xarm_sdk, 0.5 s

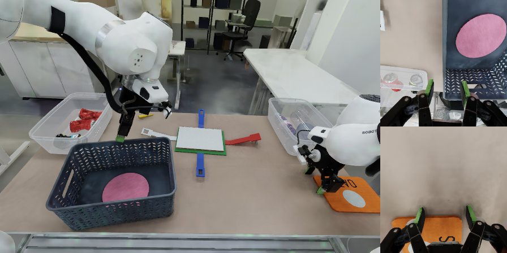R 321 -452 4, 0 0 -100, 100 -1 0, 76. L 373 216 164, -14 38 -91, -98 -17 8, 48. Camera -82 23 555, 79 -4 -61, -1 -100 5
right.set_servo_cartesian([321.4, -451.6, 4.5, 180.0, -0.1, 89.7])
right.set_gripper_position(774)
left.set_servo_cartesian([372.8, 216.1, 164.2, 175.1, 23.5, -82.0])
left.set_gripper_position(486)

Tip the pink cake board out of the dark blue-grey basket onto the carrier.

right.set_servo_cartesian([321.4, -451.6, 4.6, 180.0, -0.1, 89.7])
right.set_gripper_position(770)
left.set_servo_cartesian([373.7, 214.8, 156.3, 175.2, 24.0, -82.4])
left.set_gripper_position(489)
